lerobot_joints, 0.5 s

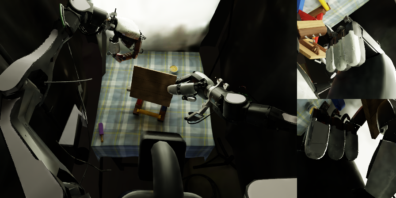R joints -21 -43 30 -77 -35 107, 373 -48 185, 35 92 17, -79 19 58, 14, tips 45 93 66, 45 52 70, 24 75 6, 38 73 -9, 50 73 -26. L joints -5 -77 110 129 -69 -54, 500 122 193, -61 -20 -77, 43 -90 -11, 41, tips 37 -105 73, 38 -38 76, 23 -73 11, 38 -73 -4, 48 -73 -18. Camera -12 25 755, 50 1 -86, 3 -100 1
{"right_j1.pos": -21.1, "right_j2.pos": -43.4, "right_j3.pos": 30.0, "right_j4.pos": -76.7, "right_j5.pos": -34.8, "right_j6.pos": 106.9, "right_grip.pos": 15, "right_thumb_x.pos": 44.7, "right_thumb_y.pos": 92.6, "right_thumb_z.pos": 65.6, "right_index_x.pos": 45.5, "right_index_y.pos": 52.2, "right_index_z.pos": 70.4, "right_middle_x.pos": 23.9, "right_middle_y.pos": 75.5, "right_middle_z.pos": 5.6, "right_ring_x.pos": 38.2, "right_ring_y.pos": 72.9, "right_ring_z.pos": -8.8, "right_little_x.pos": 49.7, "right_little_y.pos": 72.7, "right_little_z.pos": -26.0, "left_j1.pos": -5.1, "left_j2.pos": -77.4, "left_j3.pos": 109.5, "left_j4.pos": 128.9, "left_j5.pos": -69.3, "left_j6.pos": -54.1, "left_grip.pos": 43, "left_thumb_x.pos": 37.1, "left_thumb_y.pos": -105.3, "left_thumb_z.pos": 73.4, "left_index_x.pos": 38.4, "left_index_y.pos": -37.9, "left_index_z.pos": 76.3, "left_middle_x.pos": 22.9, "left_middle_y.pos": -72.7, "left_middle_z.pos": 11.2, "left_ring_x.pos": 38.2, "left_ring_y.pos": -72.6, "left_ring_z.pos": -3.5, "left_little_x.pos": 47.6, "left_little_y.pos": -73.1, "left_little_z.pos": -18.3}

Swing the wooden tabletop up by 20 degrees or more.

{"right_j1.pos": -31.2, "right_j2.pos": -44.0, "right_j3.pos": 23.6, "right_j4.pos": -105.8, "right_j5.pos": -48.6, "right_j6.pos": 125.9, "right_grip.pos": 13, "right_thumb_x.pos": 44.7, "right_thumb_y.pos": 91.9, "right_thumb_z.pos": 65.4, "right_index_x.pos": 45.5, "right_index_y.pos": 52.2, "right_index_z.pos": 70.4, "right_middle_x.pos": 23.9, "right_middle_y.pos": 75.5, "right_middle_z.pos": 5.6, "right_ring_x.pos": 38.2, "right_ring_y.pos": 72.9, "right_ring_z.pos": -8.8, "right_little_x.pos": 49.6, "right_little_y.pos": 72.7, "right_little_z.pos": -26.0, "left_j1.pos": -5.1, "left_j2.pos": -77.4, "left_j3.pos": 109.5, "left_j4.pos": 128.9, "left_j5.pos": -69.3, "left_j6.pos": -54.1, "left_grip.pos": 0, "left_thumb_x.pos": 37.1, "left_thumb_y.pos": -105.4, "left_thumb_z.pos": 73.4, "left_index_x.pos": 38.4, "left_index_y.pos": -37.8, "left_index_z.pos": 76.3, "left_middle_x.pos": 23.0, "left_middle_y.pos": -72.7, "left_middle_z.pos": 11.3, "left_ring_x.pos": 38.2, "left_ring_y.pos": -72.6, "left_ring_z.pos": -3.5, "left_little_x.pos": 47.6, "left_little_y.pos": -73.1, "left_little_z.pos": -18.3}
